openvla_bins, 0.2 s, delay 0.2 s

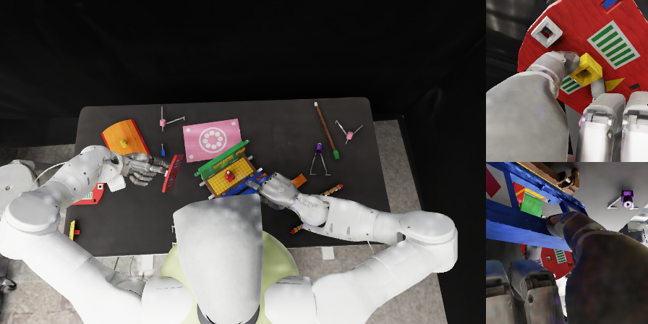R 35 92 1106, -55 -4 83, 45 83 34, 16, tips -39 -81 196, -36 -103 195, -20 -74 103, 1 -77 96, 20 -84 87. L -248 32 1098, 93 37 -1, 3 -4 100, 22, tips -44 77 198, -42 109 198, -20 74 102, 0 76 96, 18 82 86. Camera 1217, 1 -33 -94

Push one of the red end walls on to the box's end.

128 128 128 128 128 128 0 128 128 128 128 128 128 128 128 128 128 128 128 128 128 128 126 137 127 118 136 113 0 128 128 128 128 128 128 128 128 128 128 128 128 128 128 128
